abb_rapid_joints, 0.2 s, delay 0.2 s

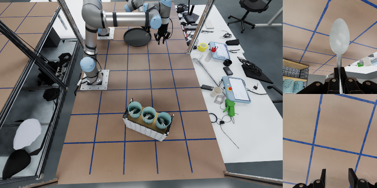R joints 96 -69 73 -95 -95 -97, 635 -200 303, 2 -9 -100, 98 21 0, 40. L joints -97 -98 -114 -27 51 225, 543 -1 274, 31 -67 -67, 90 43 -1, 7. Camera 427 -1104 1022, 2 48 -88, 100 -4 0
T_ROB_R: MoveAbsJ [96.1,-69.3,72.6,-94.6,-95.4,-96.8], vmax, fine, tool0;
T_ROB_R: g_MoveTo 40.0;
T_ROB_L: MoveAbsJ [-97.4,-98.2,-114.4,-26.5,51.1,225.3], vmax, fine, tool0;
T_ROB_L: g_MoveTo 7.0;

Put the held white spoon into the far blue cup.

T_ROB_R: MoveAbsJ [108.6,-69.9,73.6,-94.3,-91.1,-95.6], vmax, fine, tool0;
T_ROB_L: g_MoveTo 0.0;
